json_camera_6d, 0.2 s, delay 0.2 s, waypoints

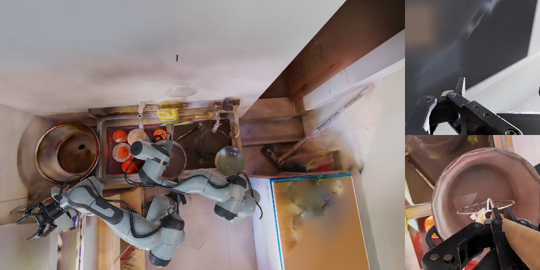R -237 137 1176, 18 23 96, -15 97 -20, 11. L -777 417 814, -74 54 -41, 65 74 -18, 87. Camera 1568, 3 -17 -99
{"right": {"position": [-0.237, 0.137, 1.176], "rotation": [0.972, 0.105, -0.209, -0.147, 0.969, -0.200], "gripper": 0.011}, "left": {"position": [-0.777, 0.417, 0.814], "rotation": [-0.204, 0.396, 0.895, 0.646, 0.742, -0.181], "gripper": 0.087}}

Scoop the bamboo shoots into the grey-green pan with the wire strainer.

{"right": {"position": [-0.247, 0.137, 1.175], "rotation": [0.976, 0.104, -0.192, -0.143, 0.970, -0.199], "gripper": 0.000}, "left": {"position": [-0.777, 0.417, 0.814], "rotation": [-0.205, 0.389, 0.898, 0.642, 0.746, -0.176], "gripper": 0.088}}
